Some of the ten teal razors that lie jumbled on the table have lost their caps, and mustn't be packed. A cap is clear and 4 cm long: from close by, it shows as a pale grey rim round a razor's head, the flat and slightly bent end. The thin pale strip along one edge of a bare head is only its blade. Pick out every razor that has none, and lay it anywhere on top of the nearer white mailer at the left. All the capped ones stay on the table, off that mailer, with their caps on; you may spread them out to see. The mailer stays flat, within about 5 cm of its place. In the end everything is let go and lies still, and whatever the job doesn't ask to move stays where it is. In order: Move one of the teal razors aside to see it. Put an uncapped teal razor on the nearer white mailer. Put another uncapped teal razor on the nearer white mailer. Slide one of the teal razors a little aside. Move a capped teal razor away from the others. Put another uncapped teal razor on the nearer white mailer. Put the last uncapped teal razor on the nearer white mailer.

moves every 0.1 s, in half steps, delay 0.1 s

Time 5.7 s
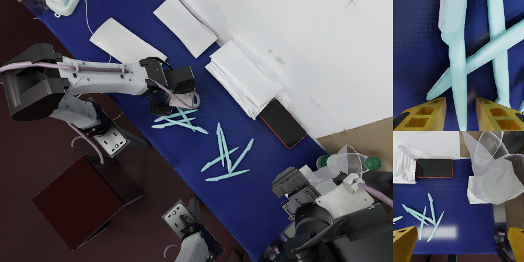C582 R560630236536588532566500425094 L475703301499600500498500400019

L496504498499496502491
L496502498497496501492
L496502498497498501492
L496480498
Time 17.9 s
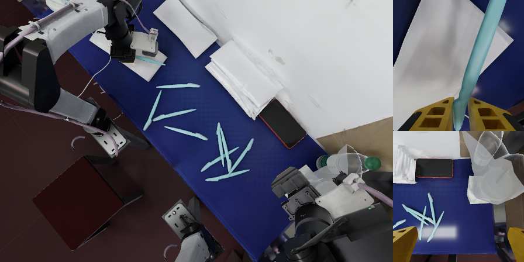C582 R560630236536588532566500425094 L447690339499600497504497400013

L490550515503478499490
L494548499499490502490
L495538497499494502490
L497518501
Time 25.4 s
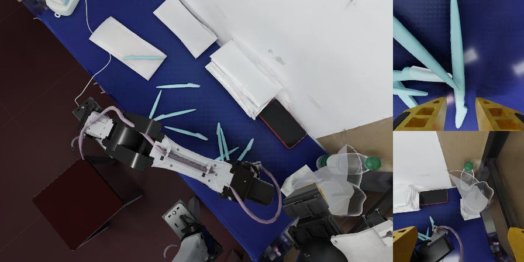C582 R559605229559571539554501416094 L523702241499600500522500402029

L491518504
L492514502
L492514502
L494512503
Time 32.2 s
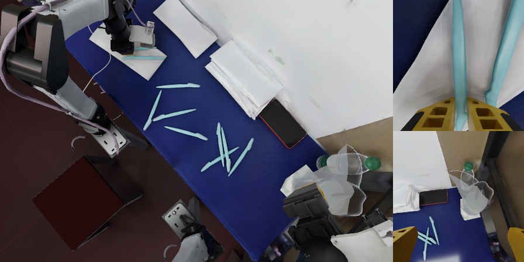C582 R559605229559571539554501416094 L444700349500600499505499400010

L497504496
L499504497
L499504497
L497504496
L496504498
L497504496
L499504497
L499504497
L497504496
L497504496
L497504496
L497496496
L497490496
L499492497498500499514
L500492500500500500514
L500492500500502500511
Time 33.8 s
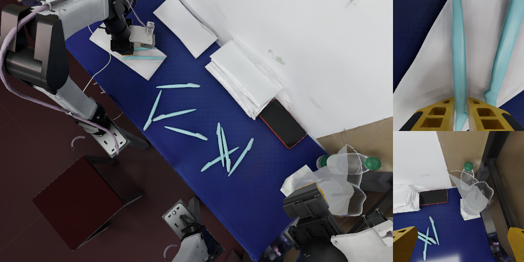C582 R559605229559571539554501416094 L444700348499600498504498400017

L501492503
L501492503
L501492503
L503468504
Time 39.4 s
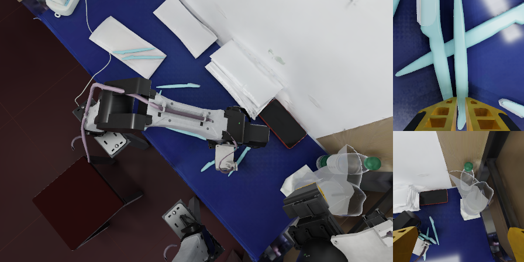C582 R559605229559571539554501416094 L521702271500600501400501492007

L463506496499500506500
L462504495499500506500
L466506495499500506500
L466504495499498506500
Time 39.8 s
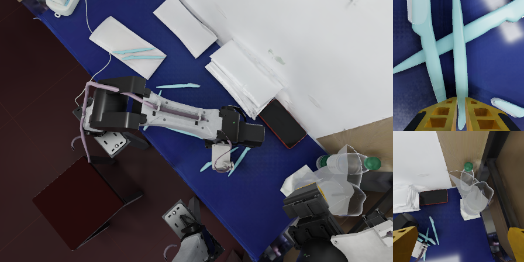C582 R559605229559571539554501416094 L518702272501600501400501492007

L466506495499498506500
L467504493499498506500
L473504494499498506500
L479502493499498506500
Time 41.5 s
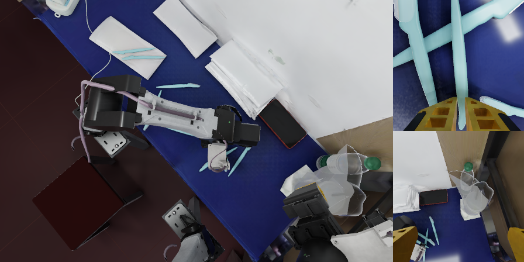C582 R559605229559571539554501416094 L515702272499600501400499492007

L531390490498502492500
L568414467498504487519
L586454447497506489519
L567518453498504495509
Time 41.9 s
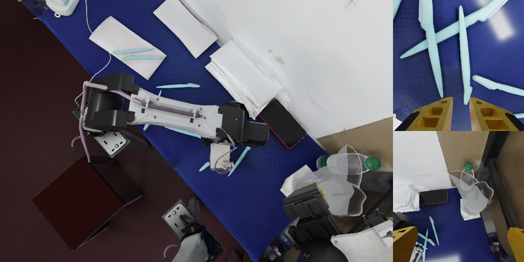C582 R559605229559571539554501416094 L518691270497600501400497494020

L533562470
L516558488
L505548496
L501540503
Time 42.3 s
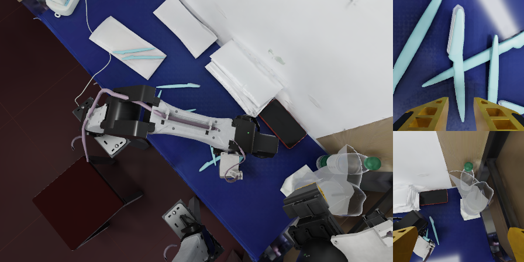C582 R559605229559571539554501416094 L524699266498600501400498496025

L501536510498494499500
L501522510
L502510505
L500508504
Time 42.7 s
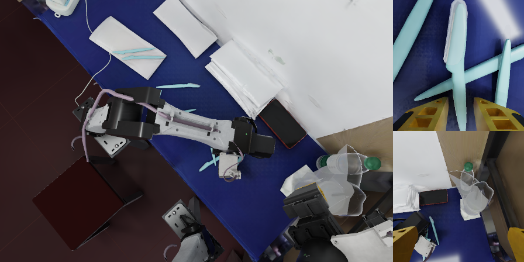C582 R559605229559571539554501416094 L524703266498600501400498496025

L499508506
L499508506
L500508504
L500508504
L500508504
L500508504499496502475
L499508506499496502475
L496508507498496504491
L497508505498496504491
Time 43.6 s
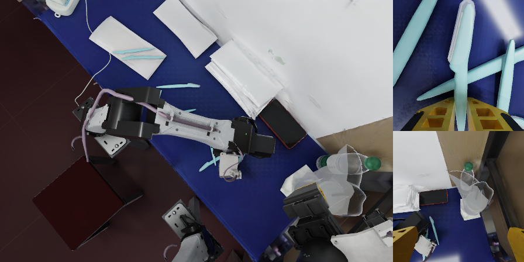C582 R559605229559571539554501416094 L524703266499600501400499496010

L497508505498496504491
L497486505
L497462505
L509432491499502502491
L536402476498508492491
L565414435496534486491
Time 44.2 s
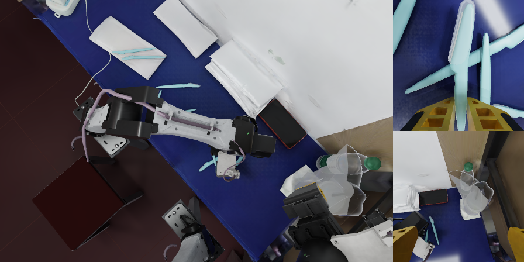C582 R559605229559571539554501416094 L522698266493600502400493496010

L576446400496558491491
L575486377497574494491
L570504377497580496491
L554524411496562495491
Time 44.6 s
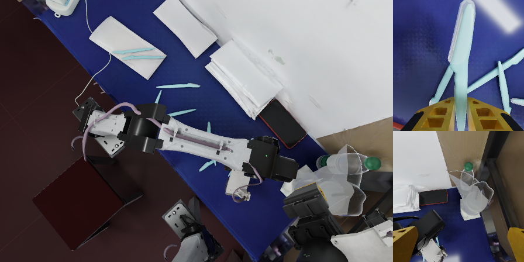C582 R559605229559571539554501416094 L532691251495600502403495522010

L544542440496544491491
L524546470497526494491
L519542486497514494491
L508534502497506496491
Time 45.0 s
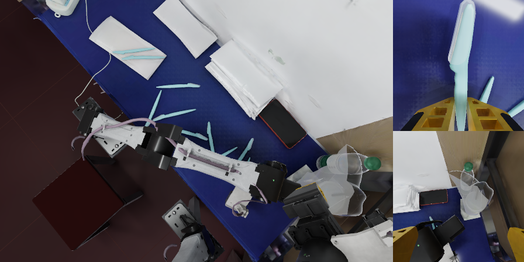C582 R559605229559571539554501416094 L538700241497600502410496543010

L502530513498500499491
L502508508
L502508508
L502508508
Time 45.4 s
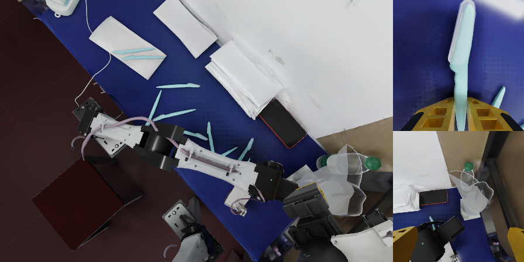C582 R559605229559571539554501416094 L538703241498600501410498544010

L502508508
L502508508
L502508508
L502508508
L502508508
L502498508
L502490508
L502490508499500502514
L505490507498500499514
L511490506498500499511
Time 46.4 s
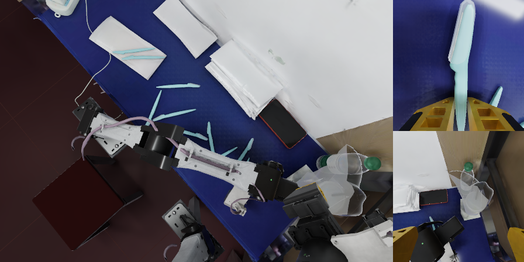C582 R559605229559571539554501416094 L537703242497600502410497544017

L511492504
L512492502
L512492502
L514466503
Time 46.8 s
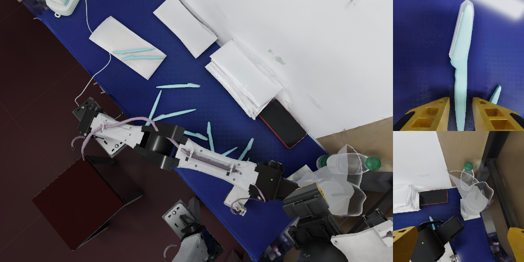C582 R559605229559571539554501416094 L537703242496600502410496544022

L515440502
L506414517497490494500
L496402532495478488500
L453420572498454492513
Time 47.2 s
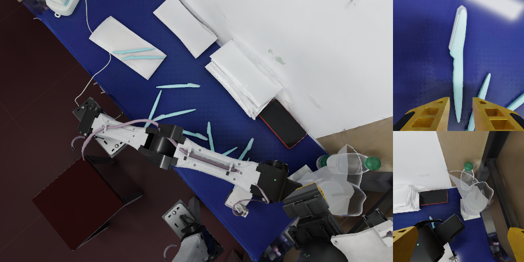C582 R559605229559571539554501416094 L536698243493600503410493543022

L424420600498432487513
L407432615497420485506
L401456617498414487500
L425502587499430493500
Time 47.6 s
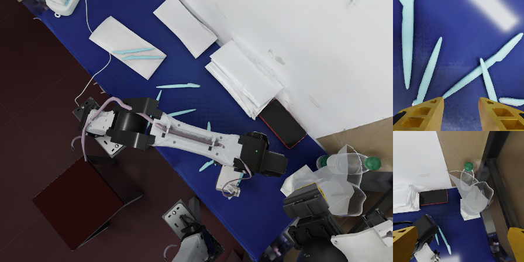C582 R559605229559571539554501416094 L523692259495600502401495514035

L449536556498448495500
L478548524498470495500
L489542512497482496500
L504522500498490492500
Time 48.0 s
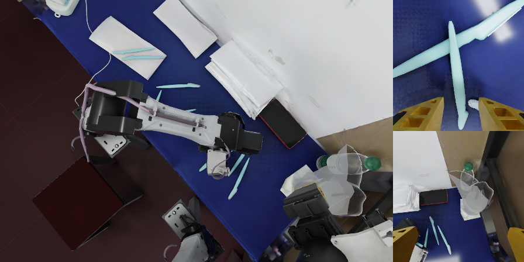C582 R559605229559571539554501416094 L513701268495600501401495491035

L505518491498494495500
L504508493
L503508495
L504508497
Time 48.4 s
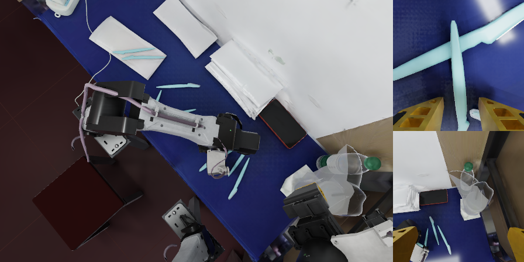C582 R559605229559571539554501416094 L514703268496600501401496489035

L504508497
L504508497
L504508497
L504508497
L504508497
L504508497499498497465
L504508497499498497465
L492506498498498504489
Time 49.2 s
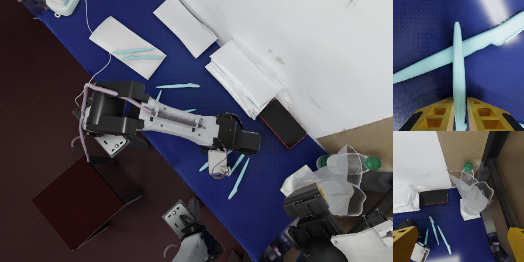C582 R559605229559571539554501416094 L515703268499600501401499489011

L490506497498498504491
L490506497498498504491
L490506497498498504491
L490482497
L490456497
L487420507499496502491
L501386510498494492491
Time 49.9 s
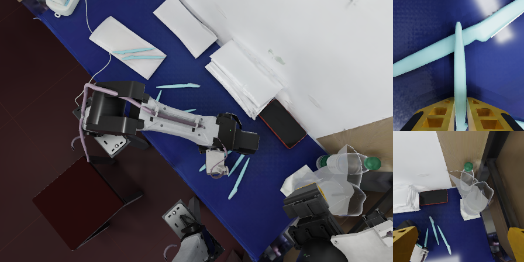C582 R559605229559571539554501416094 L511703269492600502401493488010

L490386543496474482491
L466402577496454477491
L430432610498438483491
L409460616500434491491
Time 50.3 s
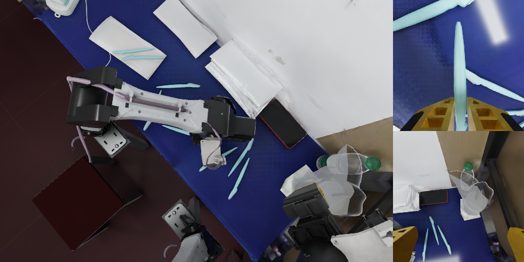C582 R559605229559571539554501416094 L505690277494600501403495476010

L407470615499434493491
L411472616500434491491
L411472616501434489491
L409476615503436490491
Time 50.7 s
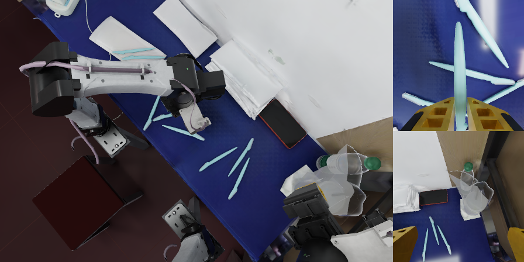C582 R559605229559571539554501416094 L487688297493600499418494442010

L407480615503438490491
L405482614504438493491
L404486616504440493491
L402488615504444493491
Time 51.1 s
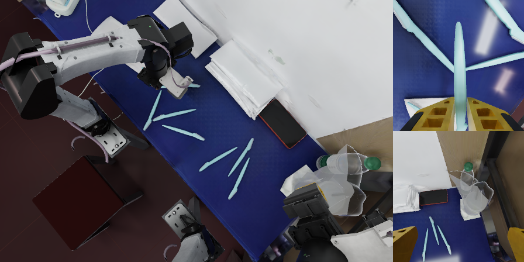C582 R559605229559571539554501416094 L471687318495600497447495415010

L401490614506446494491
L402492615506448494491
L409494616506450497491
L412494623506450497491
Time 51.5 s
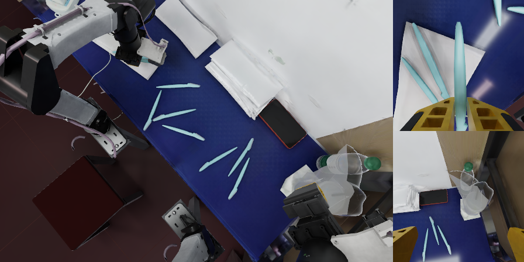C582 R559605229559571539554501416094 L452688336496600495481494402010

L433506609509460496491
L448522590511470497491
L475536554508486498491
L491540534505494498491
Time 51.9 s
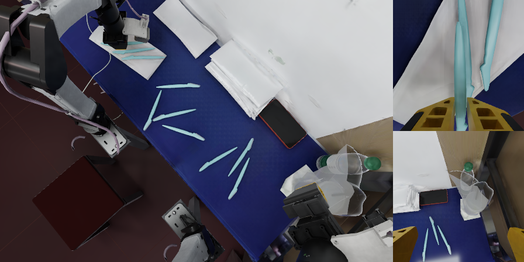C582 R559605229559571539554501416094 L440693350498600495504495400010

L499536513
L503536499500502500491
L503520499
L502506501
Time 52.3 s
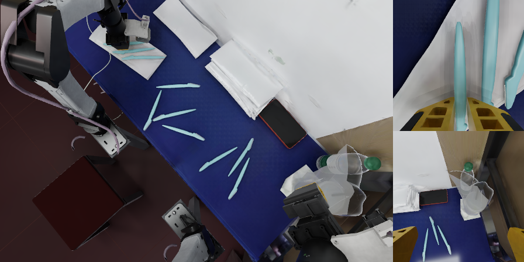C582 R559605229559571539554501416094 L440699353499600497505497400010

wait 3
L501494503
L501488503
L501490503501502498514
L503490504503502499514
L502490505503502499511
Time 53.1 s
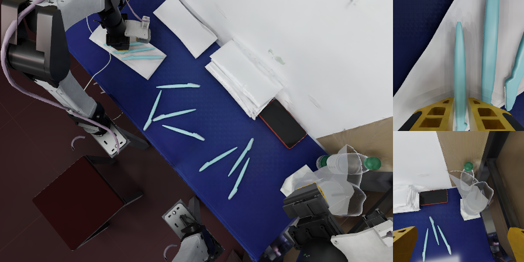C582 R559605229559571539554501416094 L440700353499600497505497400018

L503490506
L503490506
L502490505
L502464508
L501440510
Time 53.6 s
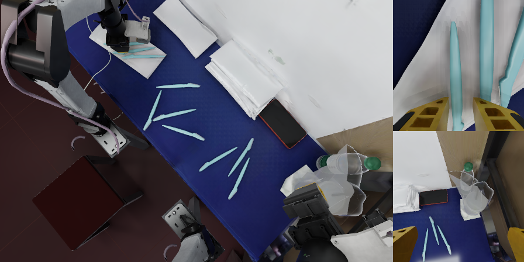C582 R559605229559571539554501416094 L440700352499600496505496400023

L517410502505498498500
L535390503514496496500
L566406468518490496500
L590436436518482496500
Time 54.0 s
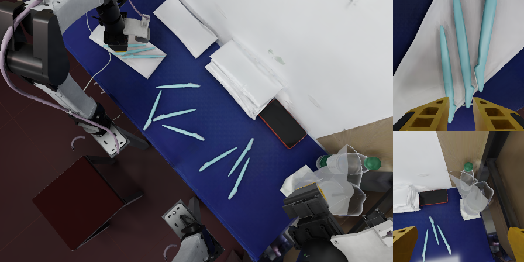C582 R559605229559571539554501416094 L442691348497600492504492400023

L599462404514474496506
L592480382505466498506
L591484381504462497506
L592484382504460497500
